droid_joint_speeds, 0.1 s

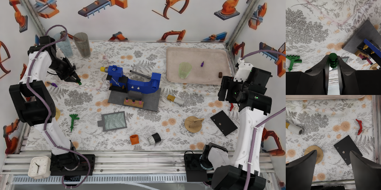R joints -22 55 61 -52 -13 -13, 240 -374 232, 70 -6 -71, -9 -100 0, 63. L joints 11 106 90 -61 16 -22, 376 314 141, 28 -26 -92, 48 -80 37, 14. Camera -172 7 954, 49 -2 -87, -1 -100 2

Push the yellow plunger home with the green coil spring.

[0.00, 0.00, 0.00, 0.00, 0.00, 0.00, 0.35, -0.17, -0.21, -0.18, 0.18, -0.14, -0.89, 1.00]
